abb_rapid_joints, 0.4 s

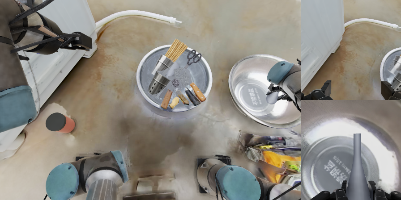R joints -114 -97 -121 -52 90 -165, 370 -600 92, 0 0 -100, -63 -78 0, 42. L joints -75 -55 -112 -75 84 -168, 381 230 425, 47 2 -88, 4 -100 -1, 88. Camera 94 -3 788, 33 1 -94, 1 -100 -1
T_ROB_R: MoveAbsJ [-113.9,-97.2,-120.7,-51.7,90.0,-164.8], vmax, fine, tool0;
T_ROB_R: g_MoveTo 42.2;
T_ROB_L: MoveAbsJ [-74.8,-55.2,-111.9,-75.4,84.3,-167.9], vmax, fine, tool0;
T_ROB_L: g_MoveTo 87.6;

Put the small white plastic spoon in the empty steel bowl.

T_ROB_R: MoveAbsJ [-113.8,-101.2,-123.2,-45.5,90.0,-164.8], vmax, fine, tool0;
T_ROB_R: g_MoveTo 1.6;
